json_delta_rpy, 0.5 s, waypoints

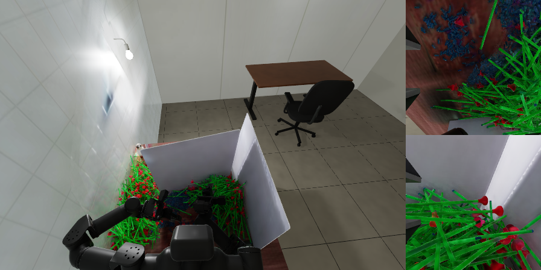R 468 -88 241, 78 -30 -55, -60 -15 -78, 47. L 263 133 236, -4 -60 -80, -10 -79 60, 48. Camera -60 -59 1338, 69 3 -73, 2 -100 -2

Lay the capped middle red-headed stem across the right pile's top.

{"right": {"position": {"x": -4.2, "y": 6.5, "z": 4.6}, "rotation": {"roll": 0.2, "pitch": -0.1, "yaw": 0.2}, "grip": 0.45}}
